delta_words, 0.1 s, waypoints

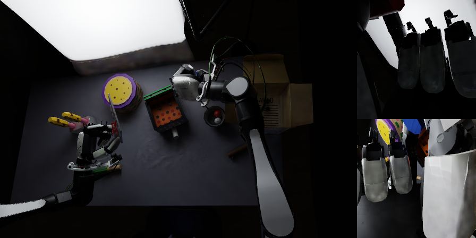R -82 697 314, 2 93 36, 100 -4 6, 17, tips 40 92 66, 43 49 71, 22 73 5, 37 71 -9, 48 71 -25. L -340 653 109, 78 -57 25, -35 -7 94, 17, tips 44 -92 69, 44 -48 71, 22 -72 11, 34 -72 -3, 47 -70 -18. Camera 867, -19 96 22, 98 20 0

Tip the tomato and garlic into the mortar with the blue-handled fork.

R right 3 down 13 near 8 tipaway 2 tipright 1 close 17t500500500i500500500r500500500 L right 1 tipaway 0 close 17t500500500i500500500l500500500
